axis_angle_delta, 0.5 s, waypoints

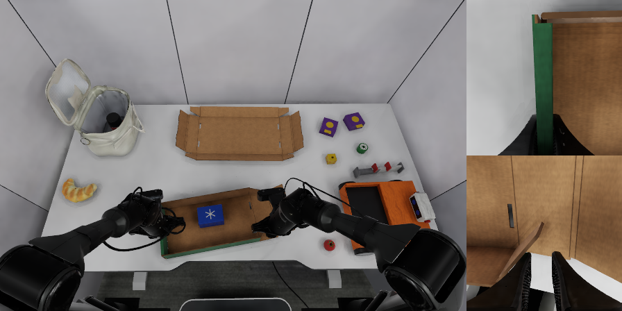R 211 -94 51, -1 14 -99, 17 -98 -14, 16. L 216 218 33, 2 -1 -100, 17 -98 2, 9. Camera 10 19 856, 49 -1 -87, -1 -100 0

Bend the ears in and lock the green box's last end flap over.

right position: 9.9 2.0 3.4; rotation: -0.37 0.28 0.88 0.9
left position: -0.6 0.3 -0.4; rotation: 0.35 0.67 -0.66 1.4; gripper: 0.0
